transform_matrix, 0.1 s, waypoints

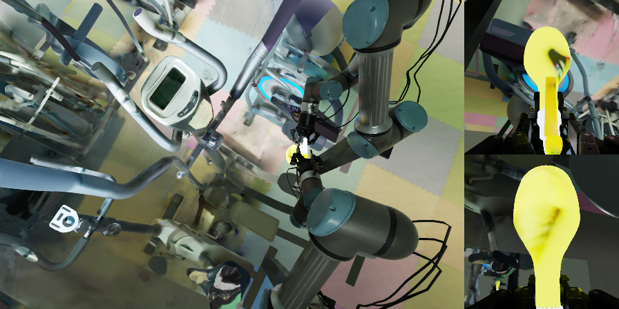R 251 -210 914, -29 86 -42, -95 -32 0, 30. L 242 -188 966, 24 -72 -65, 95 32 0, 48. Camera 410 191 2052, 10 -20 -97, -89 -45 0
right matrix: 0.134 -0.948 -0.288 0.251 -0.400 -0.318 0.860 -0.210 -0.907 -0.001 -0.422 0.914; gripper: 0.030
left matrix: -0.206 0.948 0.242 0.242 0.621 0.318 -0.716 -0.188 -0.756 0.002 -0.655 0.966; gripper: 0.048

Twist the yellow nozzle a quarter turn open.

right matrix: 0.130 -0.949 -0.288 0.251 -0.403 -0.316 0.859 -0.210 -0.906 0.005 -0.424 0.914; gripper: 0.000
left matrix: -0.148 0.948 0.283 0.238 0.451 0.319 -0.834 -0.176 -0.880 0.004 -0.475 0.972
